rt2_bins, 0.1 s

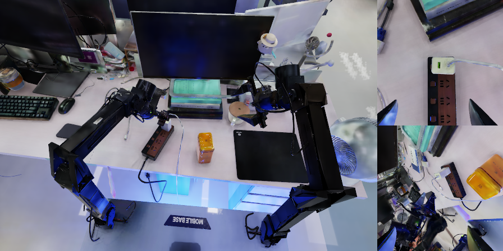R 340 -130 333, 33 66 -68, -59 -42 -69, 74. L 381 171 180, 47 -17 -87, -35 -94 -1, 69. Camera -132 6 877, 57 3 -82, 9 -100 3

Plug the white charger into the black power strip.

0 128 128 128 128 128 128 38 128 128 129 128 128 128 50
